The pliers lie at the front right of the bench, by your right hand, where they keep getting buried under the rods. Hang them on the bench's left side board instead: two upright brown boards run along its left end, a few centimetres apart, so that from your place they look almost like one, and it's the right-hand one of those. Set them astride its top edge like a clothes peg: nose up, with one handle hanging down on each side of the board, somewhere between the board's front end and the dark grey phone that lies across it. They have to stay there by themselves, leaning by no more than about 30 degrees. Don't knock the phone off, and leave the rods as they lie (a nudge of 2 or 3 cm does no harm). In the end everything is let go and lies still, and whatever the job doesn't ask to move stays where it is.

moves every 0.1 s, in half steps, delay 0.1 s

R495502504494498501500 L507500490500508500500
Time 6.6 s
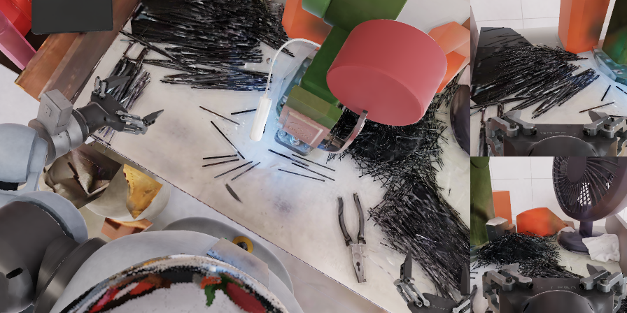C578 R599702250525527593596501474103e511659126 L457705332558558557571497430104e398669199

R491506509487496501500 L512500482500516500500
R482506514476494500495e553462463 L517502470500526500489e434452519
R478508519470492501495e571456457 L522502462500532500489e420442527
R466506526468488501492 L523508453499536503485
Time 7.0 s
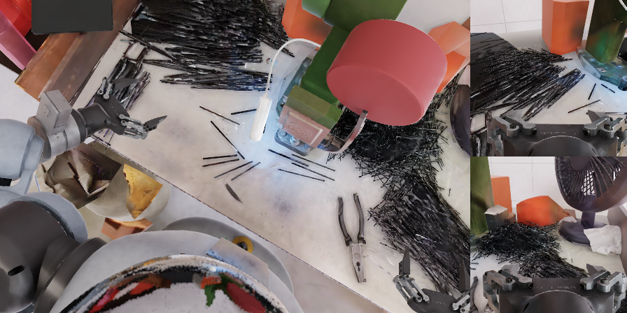C578 R597705252522542588597498477100e518656122 L462704326568557546557498418095e389664203

R469506525468490501495 L527504453500536500491
R470502527470490501493 L526502455500536500488
R471500528470490502495 L527504457500536500491
R472502526470490502494 L530504456500536500488
